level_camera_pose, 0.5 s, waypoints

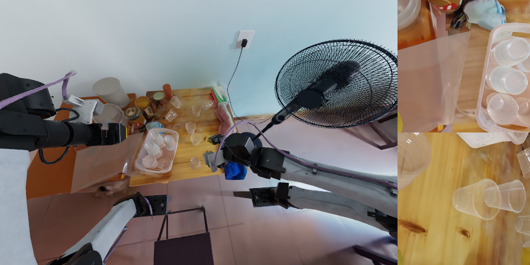R 78 500 173, -60 69 40, -25 -64 73, 81. L -301 351 173, -2 89 46, 100 -1 6, 94. Camera 638, 3 89 46, 100 -3 0
R519625293440569540475436573081 L425588293498589546600499506094

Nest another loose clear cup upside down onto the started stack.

R520624306410536526520479596082
